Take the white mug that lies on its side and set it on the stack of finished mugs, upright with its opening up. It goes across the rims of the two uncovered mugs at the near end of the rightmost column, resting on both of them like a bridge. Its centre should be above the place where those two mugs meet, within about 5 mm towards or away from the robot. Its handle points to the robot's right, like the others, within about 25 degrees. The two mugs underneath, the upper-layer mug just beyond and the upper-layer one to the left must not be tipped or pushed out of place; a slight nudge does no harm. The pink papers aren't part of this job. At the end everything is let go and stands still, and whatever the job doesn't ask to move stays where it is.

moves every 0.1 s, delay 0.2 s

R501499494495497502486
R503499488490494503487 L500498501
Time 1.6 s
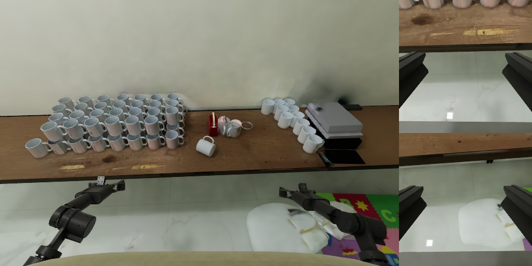C543 R604703369500570572600502498079e607642237 L399696374499566575600500501077e395642238 E500543

R504497487489494503491 L500498501
R504497487489494503500
R504497487489493503500
R504497487489493504500
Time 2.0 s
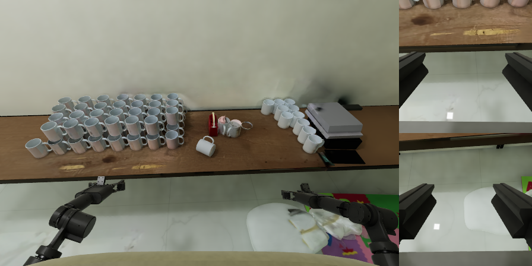C543 R603703363490580559599508506063e615640242 L399696374499566575600500501077e395642238 E500543

R505498487489494504500
R505497487490494503500
R504497487490494503500
R504497487489494504500
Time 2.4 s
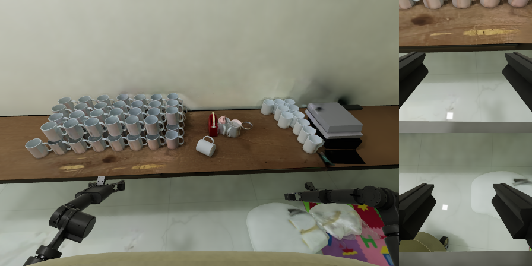C543 R604701357479588543598516514063e624637251 L399696374499566575600500501077e395642238 E500543

R504496487489494504500
R504496488489494504500
R504497487489493504500
R504497488490493504500
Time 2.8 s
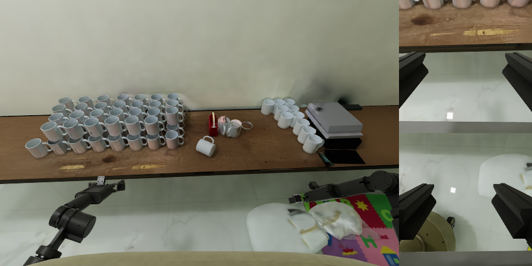C543 R605700352471592528595524519063e629633259 L399696374499566575600500501077e395642238 E500543

R504497488490494504500
R504496488489494503500
R503498494494497501500
R503498494495497502500
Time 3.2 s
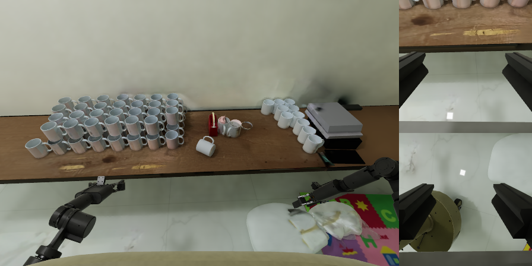C543 R606698346464593509591533524063e632627268 L399696374499566575600500501077e395642238 E500543

R503498489492495503500
R503498493493497502500
R503498494494497502500
R503498492494496502500
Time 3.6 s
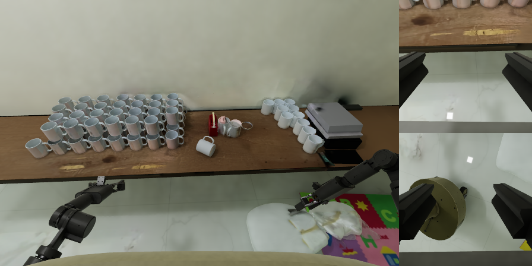C543 R607697342460591496588540526063e633622276 L399696374499566575600500501077e395642238 E500543

R503498493494497502500
R503500496496498501500
R502500496496498501500
R502499494495498502500
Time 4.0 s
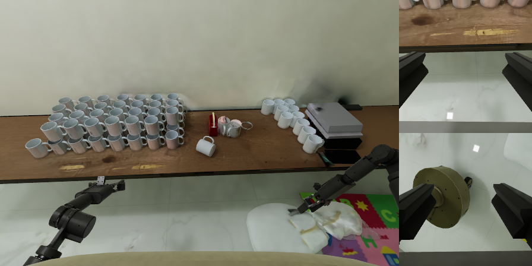C543 R608696339458590486586544526063e633618282 L399696374499566575600500501077e395642238 E500543

R503498495496498502500
R503499496496498501500
R502500496496498501500
R502500498
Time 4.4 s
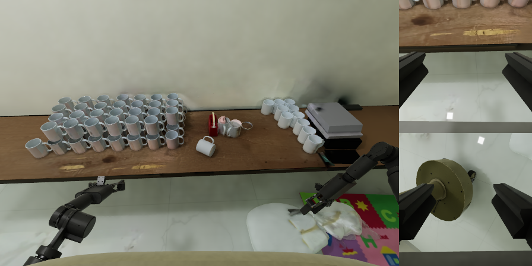C543 R609695336456587478584548526063e632614287 L399695374499566575600500501077e395642238 E500543

R502500498498499500500
R502500496498498501500
R502500497498498501500
R503500496497499500500
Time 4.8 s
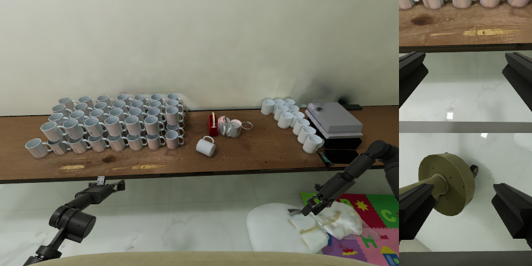C543 R609695335455586474582551527063e631611291 L399695374499566575600500501077e395642238 E500543

R502500497497499501500
R502500497497498501500
R502499497497498501500
R502500497497499501500
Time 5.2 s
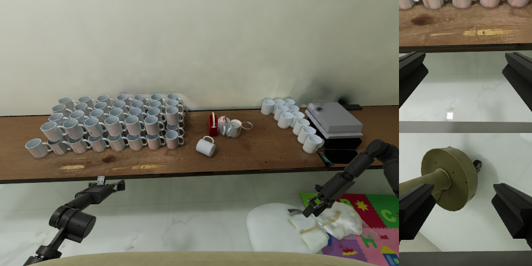C543 R609695333455584469581553526063e630607295 L399695374499566575600500501077e395642238 E500543

R502500497497499500500
R502500497498498501500
R502500498
hold
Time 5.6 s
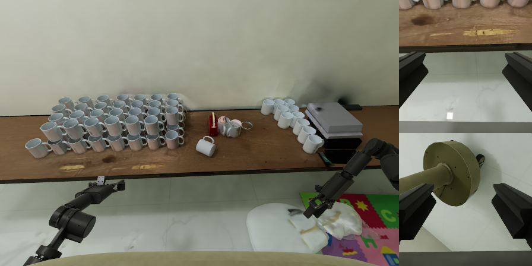C543 R610695331455581464579556526063e629601300 L399695374499566575600500501077e395642238 E500543

R502501499e499496503
R502501499e499496503
R502501500
Re497499503
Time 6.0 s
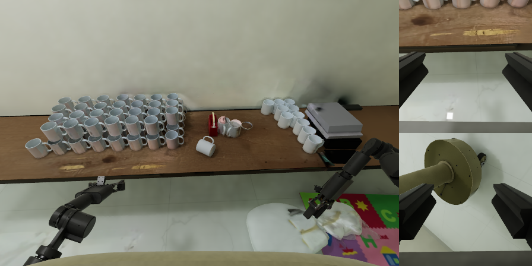C543 R609694332454581463578556527063e628598301 L399695374499566575600500501077e395642238 E500543

Re499494504 B505498504
Re499494504 B510497509
B514495514
B517494515
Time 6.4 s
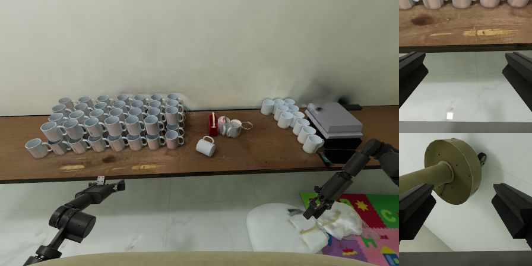C543 R609695331454581463578556526063e628597302 L399695374499566575600500501077e395642238 E500543

B518493517
B518493518
B518493518
B517493518
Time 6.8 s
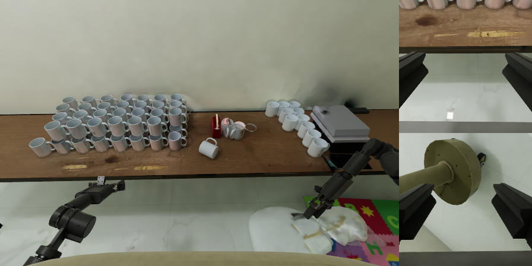C543 R609694332454581463579556526063e628597302 L399695374499566575600500501077e395642238 E500543

B517493518
B517493518
B517493518
B518493518
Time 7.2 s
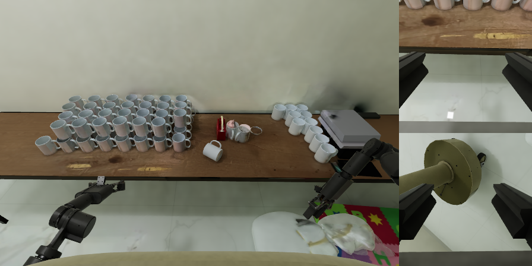C543 R609694332454581463579556526063e629597302 L399695374499566575600500501077e395642238 E500543

B518492518
B518492518
B518492518
B517493518
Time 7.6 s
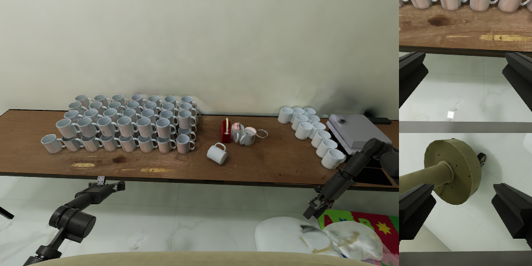C543 R609694332454581464579556526063e628597302 L399695374499566575600500501077e394642238 E500543

B517493517
B517493518
B517493518
B517493518
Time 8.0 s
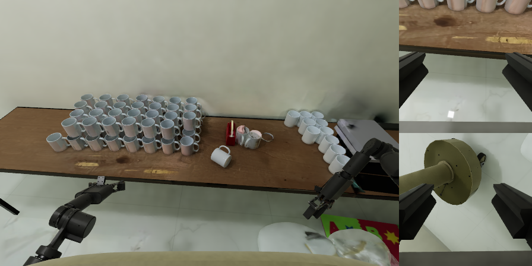C543 R609694332454581464579556526063e628597302 L399695374499566575600500501077e395642238 E500543

B517493518
B518493518
B518492518
B518492518
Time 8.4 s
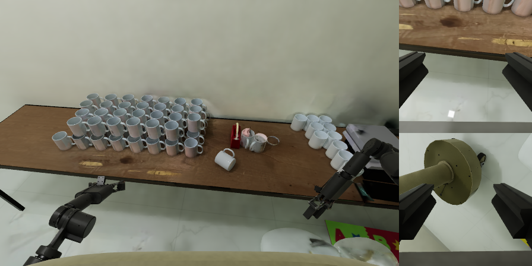C543 R609694332454581464579556526063e629597302 L399695374499566575600500501077e395642238 E500543

B518492518
B517493518
B517493517
B517493518
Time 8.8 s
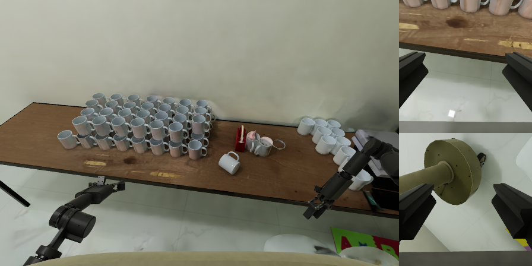C543 R609694332454581464579556526063e629597302 L399695374499566575600500501077e395642238 E500543

B517493518
B517493518
B517493518
B517492518
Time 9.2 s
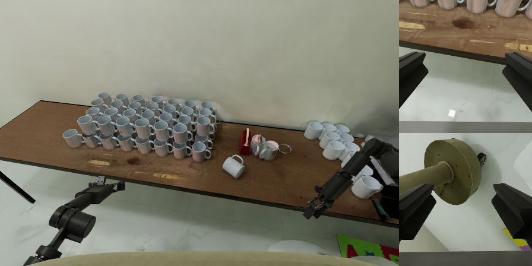C543 R609694332454581464579556526063e629597302 L399695374499566575600500501077e395642238 E500543

B517492518
B518492518
B518493518
B518493518
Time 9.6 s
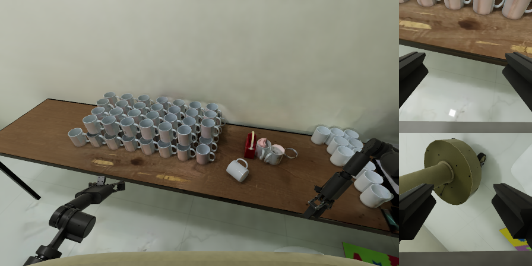C543 R609694332454581464579556526063e628597302 L399695374499566575600500501077e394642238 E500543

B517493518
B517493518
B517493517
B517493517
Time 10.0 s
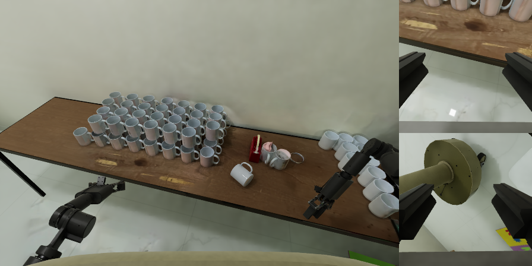C543 R609694332454581464579556526063e629597302 L399695374499566575600500501077e395642238 E500543

B517492518
B517492518
B517492518
B517493518
